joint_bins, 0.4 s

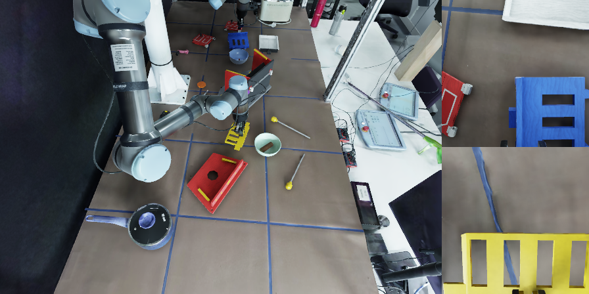R joints 42 -81 107 -78 110 -106, 465 -377 83, 13 -4 -99, 27 96 0, 22. L joints -50 -96 -116 -74 -112 -53, 423 525 148, -7 33 -94, 18 -92 -34, 33. Camera 404 -1125 1024, -3 57 -82, 100 7 1

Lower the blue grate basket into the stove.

128 128 128 128 128 128 0 129 129 130 124 128 126 94
